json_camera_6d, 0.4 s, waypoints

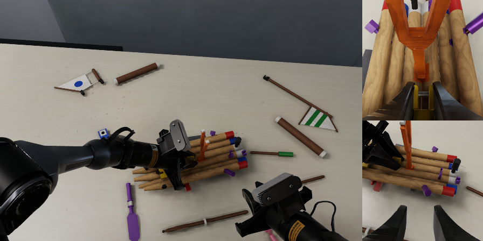R 154 151 602, -36 -32 88, 90 -36 24, 26. L 26 104 752, 73 19 66, 27 80 -53, 18. Camera 734, 0 -55 -83
{"right": {"position": [0.154, 0.151, 0.602], "rotation": [-0.243, -0.876, -0.416, 0.901, -0.363, 0.239], "gripper": 0.026}, "left": {"position": [0.026, 0.104, 0.752], "rotation": [0.627, -0.567, -0.534, 0.273, 0.802, -0.531], "gripper": 0.018}}

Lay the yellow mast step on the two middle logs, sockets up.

{"right": {"position": [0.154, 0.151, 0.602], "rotation": [-0.243, -0.877, -0.415, 0.900, -0.363, 0.239], "gripper": 0.027}, "left": {"position": [0.021, 0.105, 0.753], "rotation": [0.619, -0.567, -0.543, 0.270, 0.803, -0.531], "gripper": 0.000}}
